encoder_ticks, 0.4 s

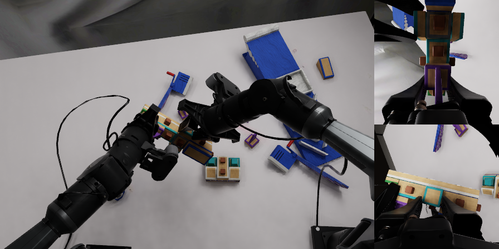R joints 35 91 -72 40 48 33, 267 34 225, 11 69 -71, -26 -67 -69, 33. L joints -36 71 -47 39 31 66, 292 125 236, 73 -23 -64, -40 62 -68, 31. Camera -4 -1 843, 42 6 -91, -8 -99 -10
2450,3088,1226,2500,2597,2425,33,1641,2852,1514,2488,2404,2801,31

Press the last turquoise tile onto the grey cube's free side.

2438,3080,1242,2463,2601,2304,28,1697,2845,1507,2471,2460,2801,0
